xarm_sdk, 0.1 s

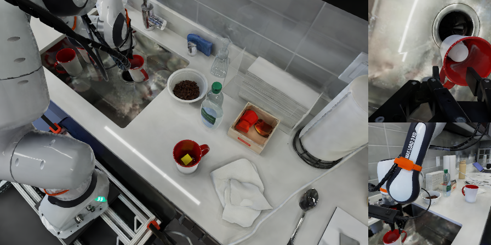R 467 310 -13, 6 3 -100, 90 42 7, 40. Camera 82 -335 822, 34 29 -90, 66 -75 1
arm.set_servo_cartesian([466.8, 310.2, -12.8, 175.9, -0.3, 115.0])
arm.set_gripper_position(390)

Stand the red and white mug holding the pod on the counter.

arm.set_servo_cartesian([468.2, 311.9, -22.5, 175.6, -0.3, 115.0])
arm.set_gripper_position(387)
